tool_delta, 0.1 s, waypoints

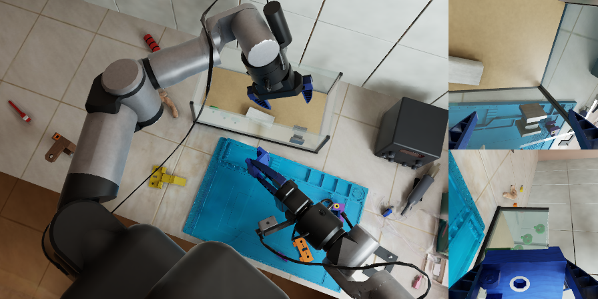R 85 931 209, -68 23 69, -15 -97 17, 78. L 161 905 375, 39 91 -16, 92 -40 1, 93. Camera 1055, 0 96 27, 100 0 0

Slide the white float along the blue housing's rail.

R499500500500500500459 L521413552549507547501
